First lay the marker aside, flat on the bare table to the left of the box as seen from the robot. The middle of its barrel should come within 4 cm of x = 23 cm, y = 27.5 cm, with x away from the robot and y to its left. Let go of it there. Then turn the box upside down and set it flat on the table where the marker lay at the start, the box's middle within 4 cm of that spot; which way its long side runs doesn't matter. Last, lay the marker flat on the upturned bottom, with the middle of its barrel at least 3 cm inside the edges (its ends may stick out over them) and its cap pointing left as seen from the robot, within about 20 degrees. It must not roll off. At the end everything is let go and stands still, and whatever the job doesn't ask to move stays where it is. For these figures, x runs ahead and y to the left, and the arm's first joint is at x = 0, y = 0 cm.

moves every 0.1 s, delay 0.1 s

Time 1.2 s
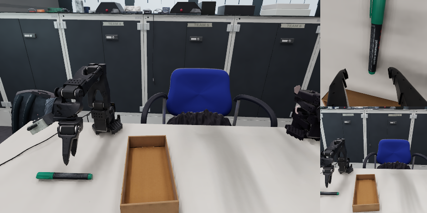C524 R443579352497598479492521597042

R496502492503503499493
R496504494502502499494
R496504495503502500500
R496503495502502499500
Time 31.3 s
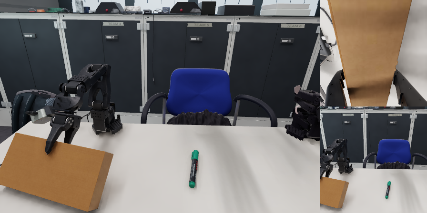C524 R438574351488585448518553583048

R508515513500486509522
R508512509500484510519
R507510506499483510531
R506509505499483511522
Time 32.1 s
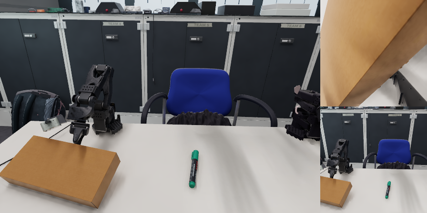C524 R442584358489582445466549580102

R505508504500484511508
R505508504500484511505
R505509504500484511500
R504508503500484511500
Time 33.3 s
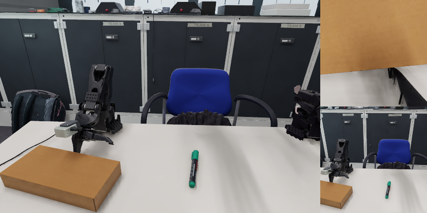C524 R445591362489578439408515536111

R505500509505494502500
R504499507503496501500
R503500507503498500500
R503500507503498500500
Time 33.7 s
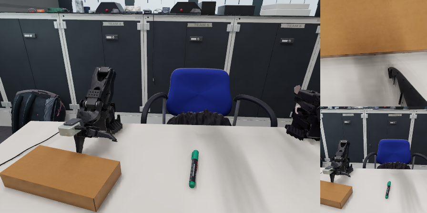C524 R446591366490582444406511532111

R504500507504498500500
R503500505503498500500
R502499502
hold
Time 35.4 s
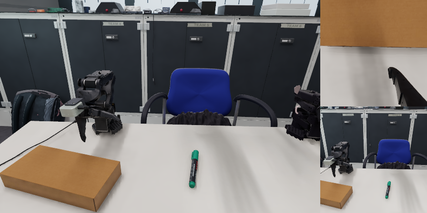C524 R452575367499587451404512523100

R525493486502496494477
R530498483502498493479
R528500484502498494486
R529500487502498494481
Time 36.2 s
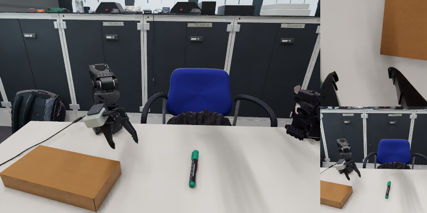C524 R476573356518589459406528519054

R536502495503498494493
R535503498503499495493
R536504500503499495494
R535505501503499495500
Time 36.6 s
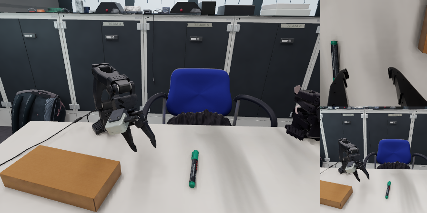C524 R490574355526590464408534519043

R535506502504499495495
R536506503504500496500
R535507505504500496500
R530509506504500497500
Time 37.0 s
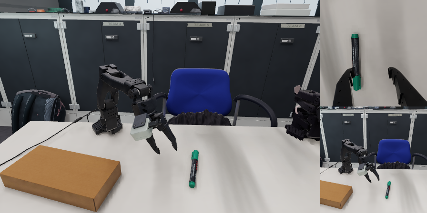C524 R505575355533589467410540519037

R524509506503500498500
R520509506503500498500
R516507505503501498500
R513506503
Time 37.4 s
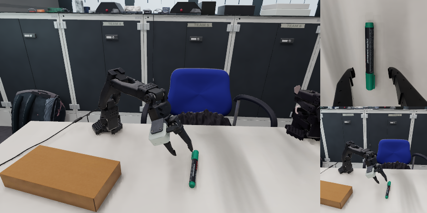C524 R515578358536589471412543521037

R507503501
R505503502501500500495
R505504502501501499495
R506506503
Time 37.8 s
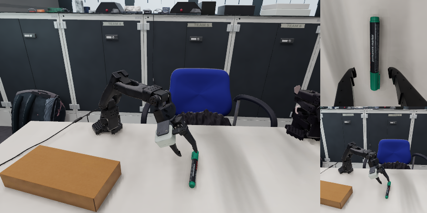C524 R518579359537589472412543521035

R507505503
R507504502501500500500
R507503502501501499500
R504503501
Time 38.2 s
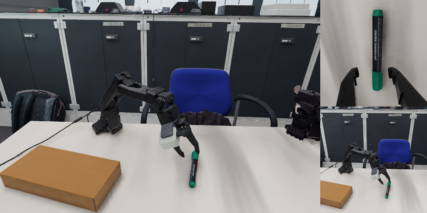C524 R520581360537589474412543521033

R502502500
hold
hold
R500502500
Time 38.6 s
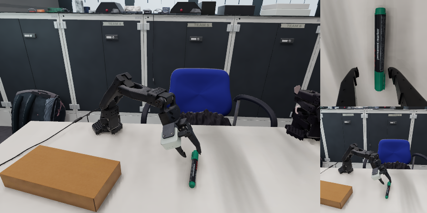C524 R521581360538589474413544522033

hold
hold
hold
hold
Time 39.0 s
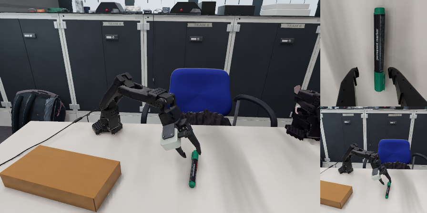C524 R521581360538589474413544522033

R502508499500499501500
R503514498500498502500
R503515498500498502500
R502508498
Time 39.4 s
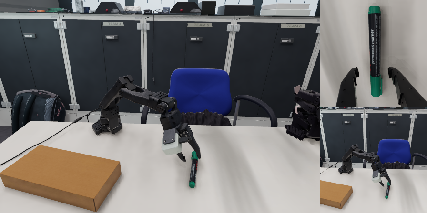C524 R521586360535590476412540523033

R503506498
R504506497
R504506497
R504506498
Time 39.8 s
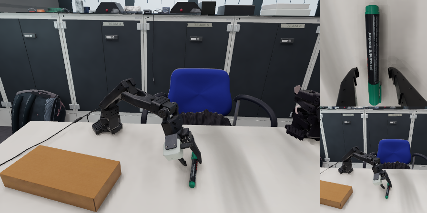C524 R522589359535591476411540523033

R503506498500499500500
R503507498
R503504498
R500502500500499501467
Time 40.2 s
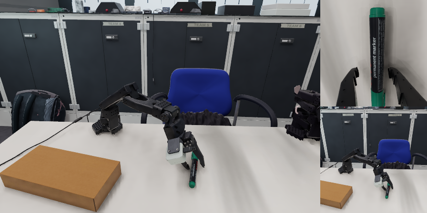C524 R524590358536590475412542523033

R500501501500499501467
R500501500500499501479
R499502500500499501485
R499502501500499501485
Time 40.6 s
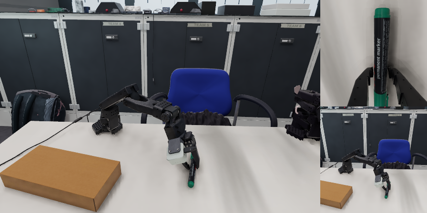C524 R524590358536590475412542522016

R499501500500500500485
hold
hold
hold
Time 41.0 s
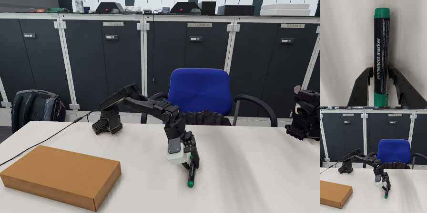C524 R524590358536590475412541522016

hold
R497491498499501499506
R495480495499502498500
R486467489498506497500
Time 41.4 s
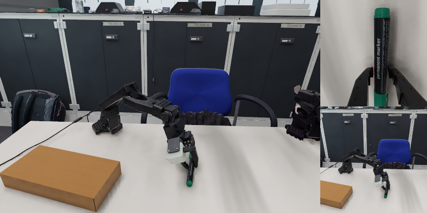C524 R523590359535591476411540522016

R480453484497510495500
R473460480498512496500
R471474481500513499500
R469481483501513500500
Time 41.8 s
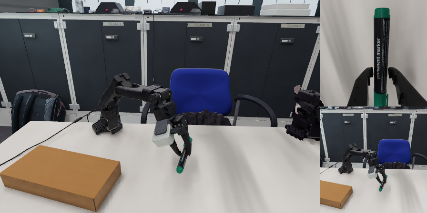C524 R516576354535589471415543530016

R481485487499509498500
R479489488501510499500
R470492486503514501500
R468490483502515500500
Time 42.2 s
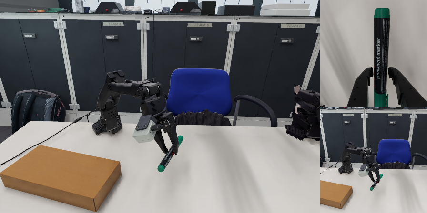C524 R506572350529591469419540542016

R468491485502514501500
R466493486503515501500
R470493487502514500500
R469493490502514500500
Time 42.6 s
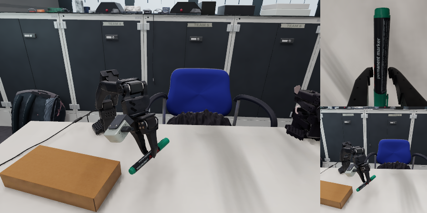C524 R494571345520593469427535558016

R465493491502516500500
R469493492502514500500
R469494495502514500500
R465493495502516500500
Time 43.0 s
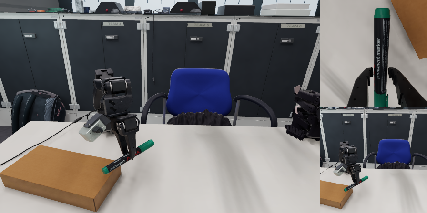C524 R482570342513595471438530572016

R469494496501514500500
R469495499501514500500
R465494501501517499500
R470494500501515499500
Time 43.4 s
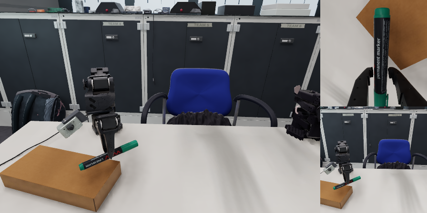C524 R469568342507596473452527584016

R471496502501514500500
R465496504501517500500
R471496503500514500500
R473499503501514500500
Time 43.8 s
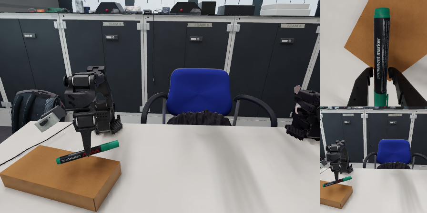C524 R457568343502597475470524592016

R467502504502517499500
R474501504501514500500
R482507503502510500500
R485512502502508500500
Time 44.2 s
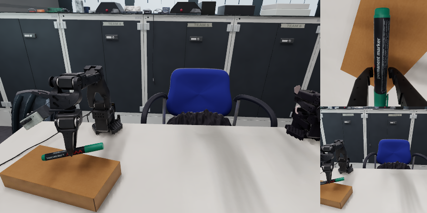C524 R448570345499598480486519597016

R484514502502508499500
R487511501502507500500
R491505500501505500500
R495505499500504500500
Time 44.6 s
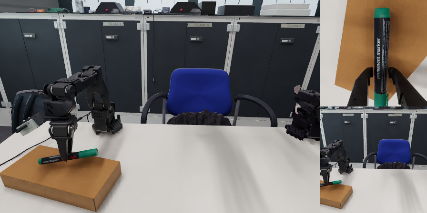C524 R443575346498599485493515599016

R496507498500503500500
R496507499
R497506499
R497506500500502500500
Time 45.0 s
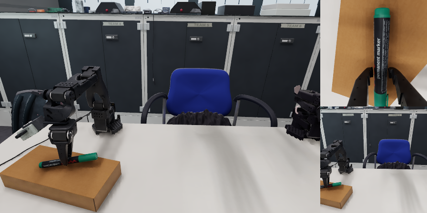C524 R443578346498599486494514599016

R496506500
R496506500501502500500
R497504500
R497503500
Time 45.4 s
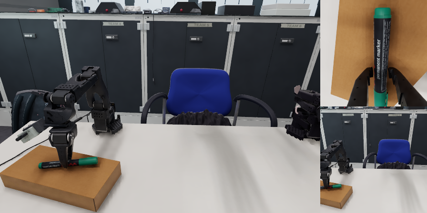C524 R443579346498599486494514599016

R497502500
R497502500
R497501500
R496501500
